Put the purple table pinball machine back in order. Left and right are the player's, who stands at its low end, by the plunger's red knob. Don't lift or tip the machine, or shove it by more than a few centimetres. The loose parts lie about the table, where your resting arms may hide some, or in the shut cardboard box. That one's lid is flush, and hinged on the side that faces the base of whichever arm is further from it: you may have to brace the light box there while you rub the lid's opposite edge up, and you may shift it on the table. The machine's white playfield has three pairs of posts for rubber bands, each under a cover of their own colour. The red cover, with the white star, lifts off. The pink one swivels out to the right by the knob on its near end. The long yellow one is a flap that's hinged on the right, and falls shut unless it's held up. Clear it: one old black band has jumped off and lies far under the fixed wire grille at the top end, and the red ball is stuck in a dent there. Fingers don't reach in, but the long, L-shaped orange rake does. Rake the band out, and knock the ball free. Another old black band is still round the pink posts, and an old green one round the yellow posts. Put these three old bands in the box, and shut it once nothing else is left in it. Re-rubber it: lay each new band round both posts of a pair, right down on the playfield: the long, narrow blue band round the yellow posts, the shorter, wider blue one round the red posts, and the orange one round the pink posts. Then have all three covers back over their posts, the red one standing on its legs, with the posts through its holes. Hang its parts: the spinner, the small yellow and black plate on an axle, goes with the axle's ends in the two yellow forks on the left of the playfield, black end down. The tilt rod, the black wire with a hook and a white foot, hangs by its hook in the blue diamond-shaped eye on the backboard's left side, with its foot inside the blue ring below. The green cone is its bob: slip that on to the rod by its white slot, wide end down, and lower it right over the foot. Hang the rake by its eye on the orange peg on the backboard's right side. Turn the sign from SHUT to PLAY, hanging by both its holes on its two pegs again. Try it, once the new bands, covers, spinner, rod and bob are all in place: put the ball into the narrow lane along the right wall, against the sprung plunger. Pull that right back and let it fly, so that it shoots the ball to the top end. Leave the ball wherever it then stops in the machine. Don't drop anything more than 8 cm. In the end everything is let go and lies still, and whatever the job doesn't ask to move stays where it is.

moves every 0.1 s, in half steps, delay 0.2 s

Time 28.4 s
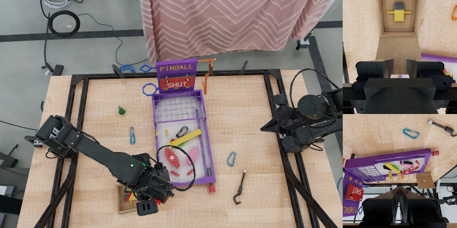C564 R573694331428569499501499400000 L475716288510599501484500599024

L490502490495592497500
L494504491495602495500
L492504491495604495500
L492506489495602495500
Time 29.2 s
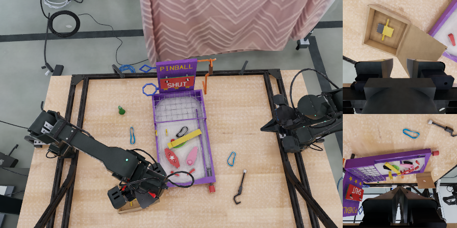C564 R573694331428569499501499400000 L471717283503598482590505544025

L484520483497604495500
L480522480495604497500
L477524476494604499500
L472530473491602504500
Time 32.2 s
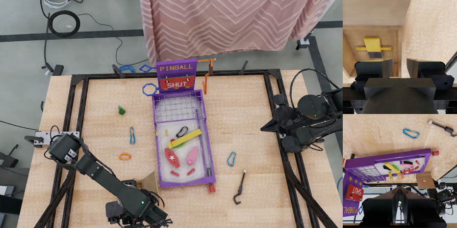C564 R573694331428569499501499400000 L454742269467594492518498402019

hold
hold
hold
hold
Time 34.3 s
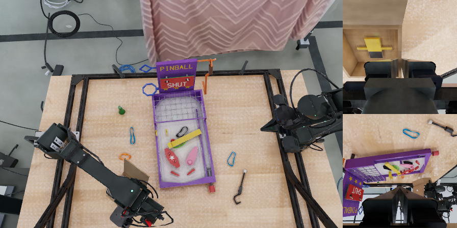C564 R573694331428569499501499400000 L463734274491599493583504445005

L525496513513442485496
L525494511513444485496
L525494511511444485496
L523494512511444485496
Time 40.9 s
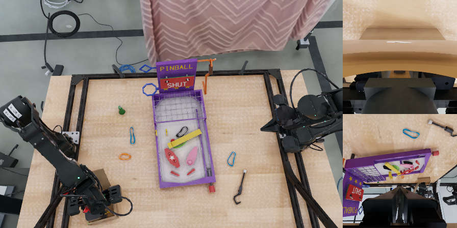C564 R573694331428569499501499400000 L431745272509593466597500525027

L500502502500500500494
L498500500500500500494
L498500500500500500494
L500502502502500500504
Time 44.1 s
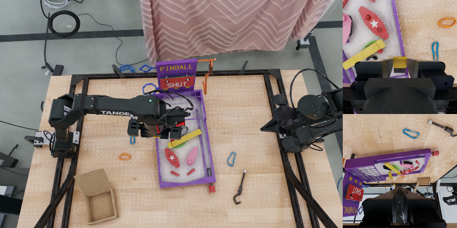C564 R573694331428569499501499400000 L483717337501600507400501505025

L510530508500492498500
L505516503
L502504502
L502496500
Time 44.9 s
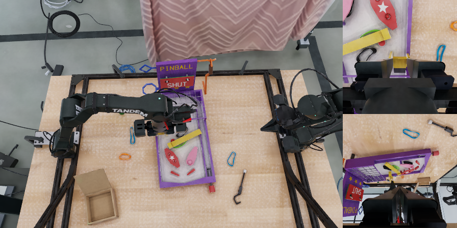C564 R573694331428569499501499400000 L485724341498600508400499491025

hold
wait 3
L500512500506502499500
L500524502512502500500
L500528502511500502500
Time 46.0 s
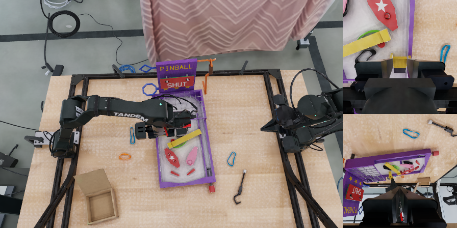C564 R573694331428569499501499400000 L486728341499599513400500492025

L500506500
L500502502
hold
hold
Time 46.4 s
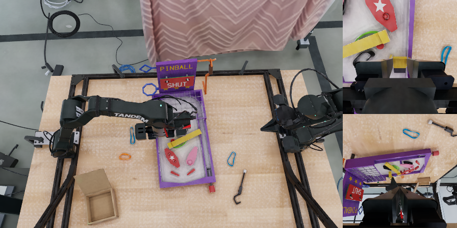C564 R573694331428569499501499400000 L486730341499599513400500492025

L500502502502500500514
L500502502502500500509
L498502500500500500507
L500500500500500500507
L500500502500500500507
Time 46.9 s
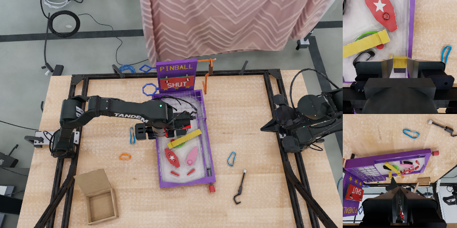C564 R573694331428569499501499400000 L486730341499599513400500492025

L500500502500500500507
L500500500500500500507
L500484498500500500507
L499466496500500500507
L501446496500502498507
L503436493500506498500
L518460498502524502500
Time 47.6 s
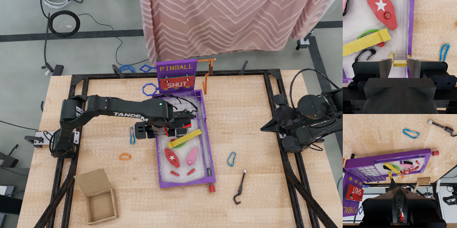C564 R573694331428569499501499400000 L486726341499599514400500492031

L534486505504542501500
L554510516507570503500
L569518521509588502500
L566528521509590504500
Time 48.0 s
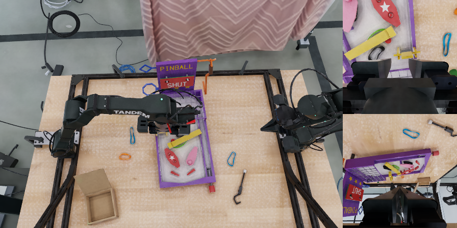C564 R573694331428569499501499400000 L491720342502599515401500513032

L557536521509582506500
L536532517507558505500
L520524510507538503500
L507512503502516502500
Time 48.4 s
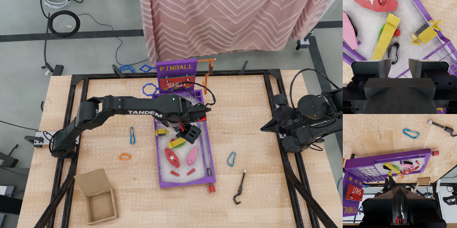C564 R573694331428569499501499400000 L503726347508598517424495565032

L502504500
hold
L499498496
L499498494
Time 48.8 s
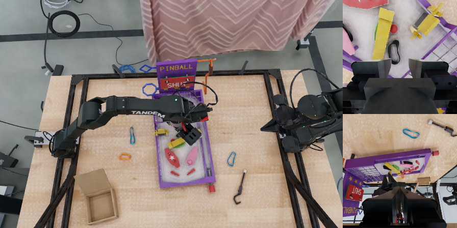C564 R573694331428569499501499400000 L505729348509598518432493573032

L499500496
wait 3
L502512502500506500494
L505522503500510500494
L506536507500512500489
L507542507500514500491
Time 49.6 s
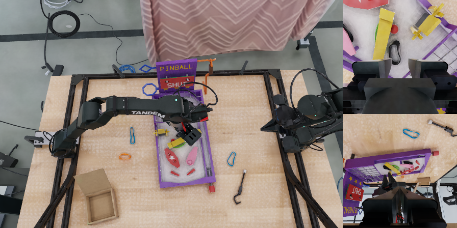C564 R573694331428569499501499400000 L505730348509598517433493574029

L505536505500508502495
L503524504
L500510502
L500504500
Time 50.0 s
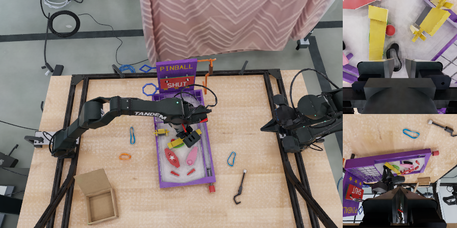C564 R573694331428569499501499400000 L506737349510598517439493579020

hold
hold
L500502500500500500495
L500502500500500500495
L500502500500500500492
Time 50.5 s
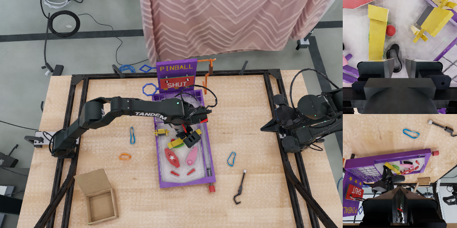C564 R573694331428569499501499400000 L506737349510598517439493579020

L498502500500500500493
L500500500500500500494
L500500500500500500495
L500498500500500500495
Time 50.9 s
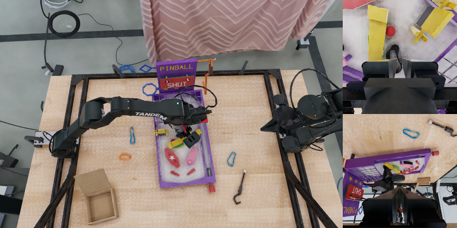C564 R573694331428569499501499400000 L506738349510598517439493579008

hold
hold
hold
hold
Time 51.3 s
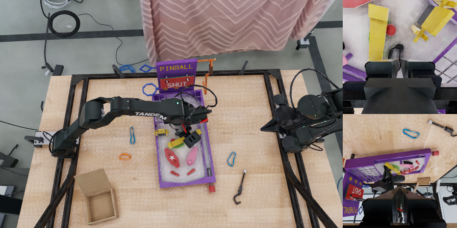C564 R573694331428569499501499400000 L506737349511598517439493579003

L498502500500500500506
hold
hold
hold
hold
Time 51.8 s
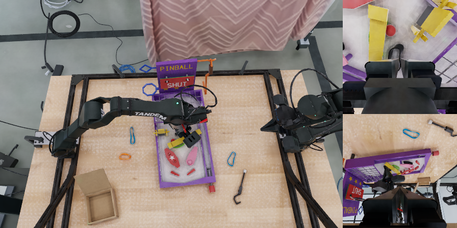C564 R573694331428569499501499400000 L506737349511598517439493579003

hold
L502482500
L499466496
L499450494500502500500
L496442493
L485458475500516498500
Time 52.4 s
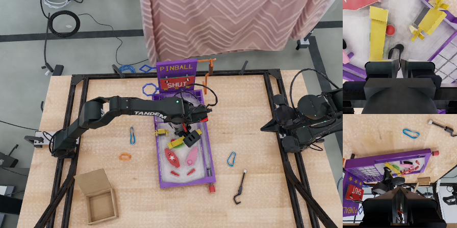C564 R573694331428569499501499400000 L505734349509598517439493579003

L467480460500530498500
L442496434500550500500
L424496417498564502500
L413494405498570502500
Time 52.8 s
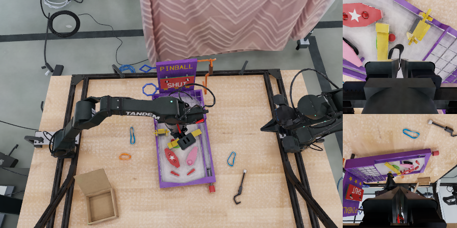C564 R573694331428569499501499400000 L500728343511598515451493587003

L411494404498572502500
L411496406498572502500
L411496406498572502500
L411494406498572500500
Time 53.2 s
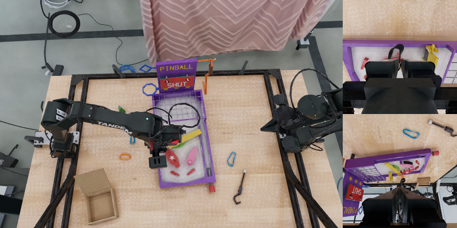C564 R573694331428569499501499400000 L483726325514599506497494600003

L409494404498572500500
L411494406498572500500
L411492406496574503500
L409492406496574503500
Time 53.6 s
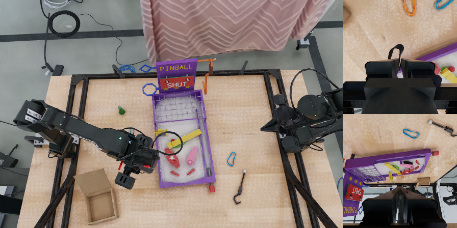C564 R573694331428569499501499400000 L467726309514599499540495591003

L407494405498572502500
L414494409498568500500
L420494416496564501500
L440510437496548501500
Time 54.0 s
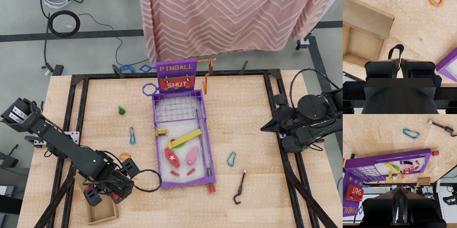C564 R573694331428569499501499400000 L447724287508599490583498555003

L456530452498536500500
L479538476500518500500
L494534489
L502518498
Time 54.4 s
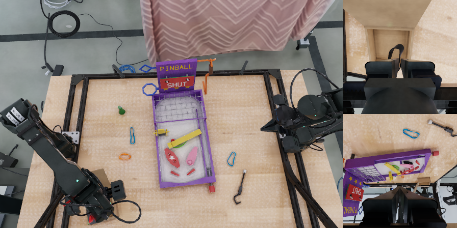C564 R573694331428569499501499400000 L436728275503599487596500527003

L502506498
hold
hold
hold
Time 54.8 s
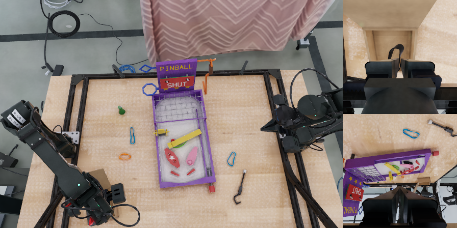C564 R573694331428569499501499400000 L435731275503599487597500525003

L502516498
L504534497
L504554497
L504562497
L502552498
L500536500
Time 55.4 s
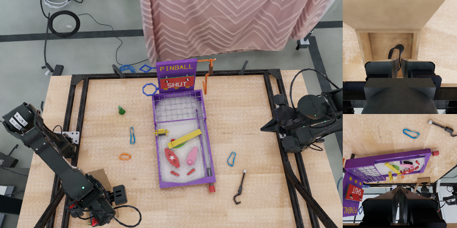C564 R573694331428569499501499400000 L436739274503599487597500525003

L500516500
hold
hold
hold
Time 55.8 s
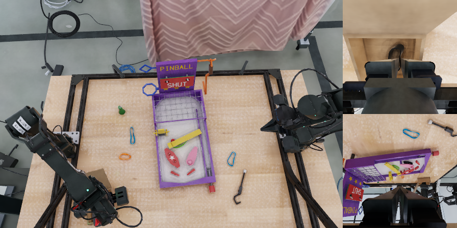C564 R573694331428569499501499400000 L436745274504599486597500525003

R483510495505492493524 L500502500500500500514
R467520488510484488524 L500502500500500500510
R432538479520466476518 L500482500500500500506
R406552470526452468500 L498464500
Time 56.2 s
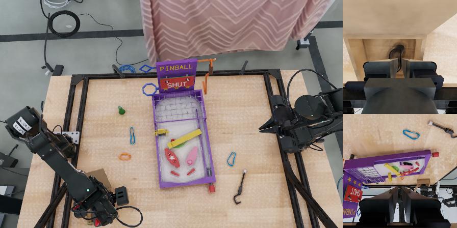C564 R572695331429571499502500400006 L436745274503599486597500525006

R389560467527444464500 L502438500
R389562465529442461500 L500424502
R387560466529442461500 L505428513495488495500
R387560466531442461500 L506442529493478493500
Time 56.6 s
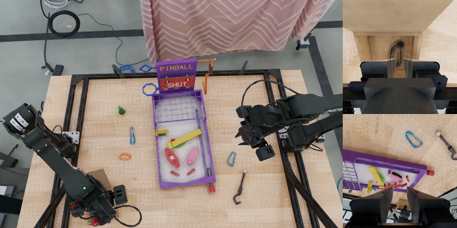C564 R552707325452587492538513408024 L435738275503599487597500525013

R388558470531444461500 L514444558487460486500
R388560470531444461500 L516438580484446481500
R401552475526450466500 L518434596481434477500
R414544477523456471500 L518430600479430478500
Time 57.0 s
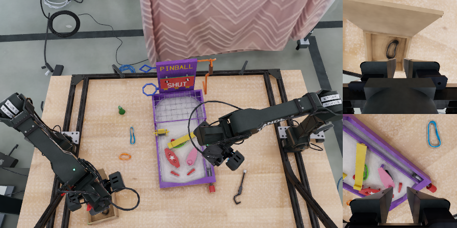C564 R529720318480598497574513434024 L437725283512598482590496543013

R444546487516472480500 L515428603479430476500
R469550498510486490500 L509428602478432474500
R486542501 L493432606479432468500
R495532503 L481434606478432464500
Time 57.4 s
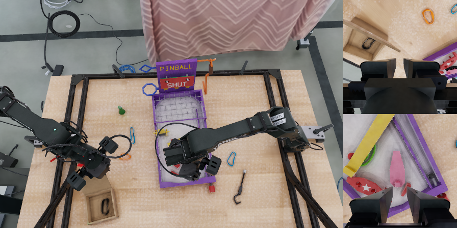C564 R515730314498600508590505458024 L440711303537591481558493581013

R498518502 L472442595483438465500
R500508502 L470448584485446468500
L477466558489464478500
L485476538493476485500
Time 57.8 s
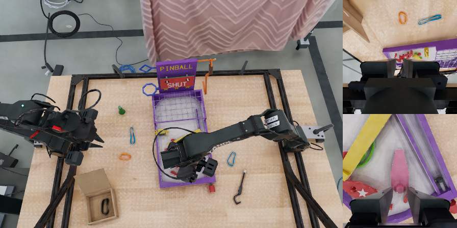C564 R514736314499600509591505458024 L436699323563577493515496599013

L493488514496490493500
L497494505
hold
hold
